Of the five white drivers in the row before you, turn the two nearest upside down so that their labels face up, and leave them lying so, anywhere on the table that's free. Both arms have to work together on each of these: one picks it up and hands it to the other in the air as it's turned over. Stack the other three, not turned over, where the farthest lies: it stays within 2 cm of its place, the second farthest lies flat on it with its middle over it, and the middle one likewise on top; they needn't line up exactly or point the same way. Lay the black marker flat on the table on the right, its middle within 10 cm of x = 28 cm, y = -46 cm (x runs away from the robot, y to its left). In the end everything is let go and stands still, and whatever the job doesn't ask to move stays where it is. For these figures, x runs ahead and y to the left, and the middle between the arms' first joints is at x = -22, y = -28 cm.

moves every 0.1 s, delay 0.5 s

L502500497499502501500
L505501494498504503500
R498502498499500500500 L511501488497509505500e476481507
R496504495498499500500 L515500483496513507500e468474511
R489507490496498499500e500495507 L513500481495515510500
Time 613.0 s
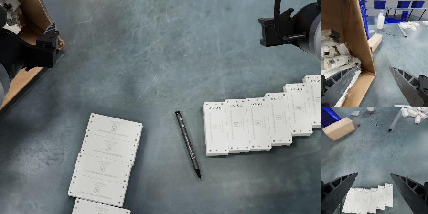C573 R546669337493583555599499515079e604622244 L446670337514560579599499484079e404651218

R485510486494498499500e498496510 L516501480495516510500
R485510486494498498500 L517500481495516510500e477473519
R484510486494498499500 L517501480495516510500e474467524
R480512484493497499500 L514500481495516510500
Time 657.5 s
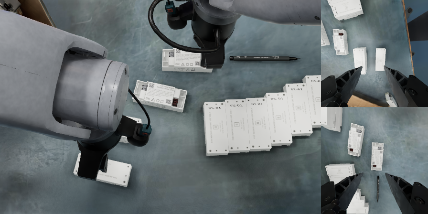C573 R516698338500600500500500600053e557586292 L473694293500600501480501402053e425570286

L499525496
L500521498
L499518498
L500513498
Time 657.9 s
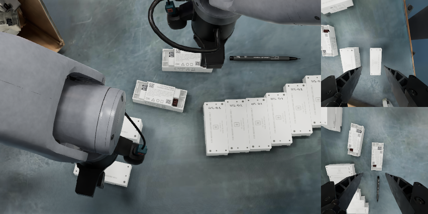C573 R516698338500600500500500600053e557586292 L471704288500600501479501402053e426576288

L500509498
L500504499500501500471
L500502499500501500471
L501501499500500500483
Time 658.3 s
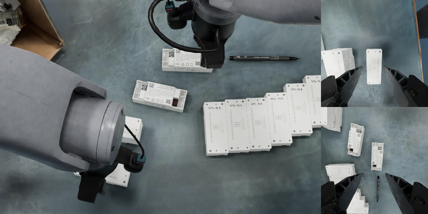C573 R516698338500600500500500600053e557586292 L471713288500600500479500402053e427583290

L501501499500500500489
L500501499500500500489
L500501498499500500489
L500497498
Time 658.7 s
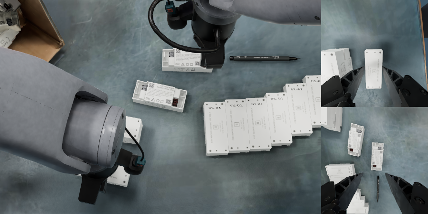C573 R516698338500600500500500600053e557586292 L471714287500600500478500402037e428585291

L501492499
L501481500
L501474500e488482494
L501470501e487480492
L501470501
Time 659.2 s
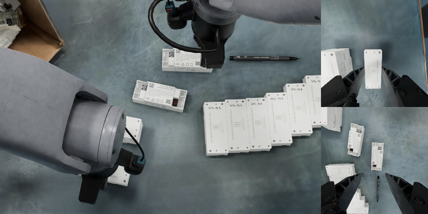C573 R516698338500600500500500600053e557586292 L471714287499600500478500402037e427584290

L501477502
L501485501
L500493500
L500498500
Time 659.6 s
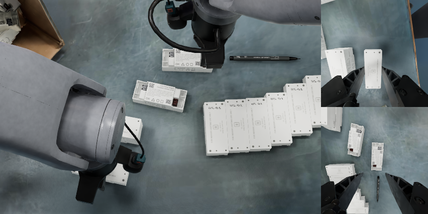C573 R516698338500600500500500600053e557586292 L471707287499600499478499402037e425579289

hold
hold
L501500504
L502500509
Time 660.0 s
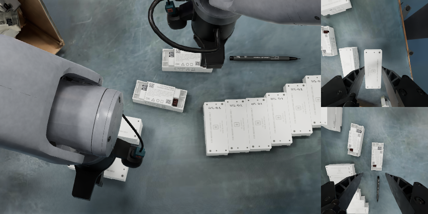C573 R516698338500600500500500600053e557586292 L471699287500600500478500402037e423573287

L505500520
L507500527501499500490
L508500532
L508500532
L507503526501499500490
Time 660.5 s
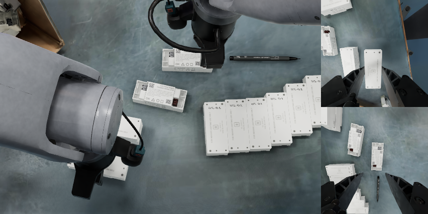C573 R516698338500600500500500600053e557586292 L471698288499600499479499402037e424573287

L505505520
L503509509
L502510504
L500509499
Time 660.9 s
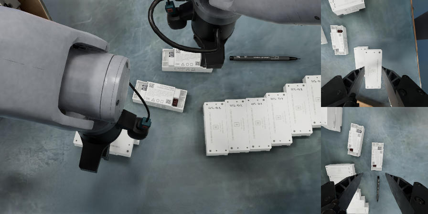C573 R516698338500600500500500600053e557586292 L473698300499600500480500402037e427573288

L500507500
L500504500499500500518
L501502499499500500518
L500501499500500500513
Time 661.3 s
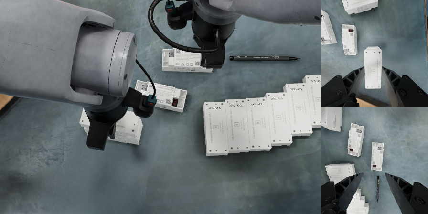C573 R516698338500600500500500600053e557586292 L475700305499600501481501402037e429574289

hold
L500497499
L500492499
L500482499
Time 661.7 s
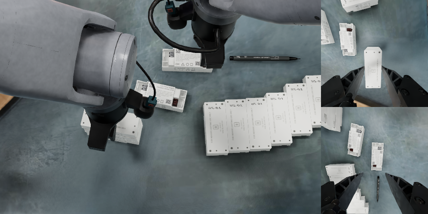C573 R516698338500600500500500600053e557586292 L475702306499600500481500402052e430576290

L501474498e488485493
L501469494e485482490
L501467489
L501474489
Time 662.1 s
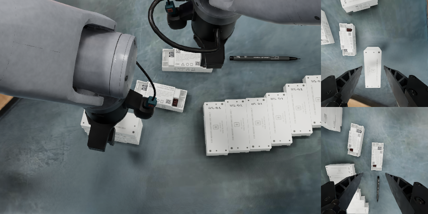C573 R516698338500600500500500600053e557586292 L475701305499600500481500402053e429574289

L501482492
L500492495
L500497498
hold
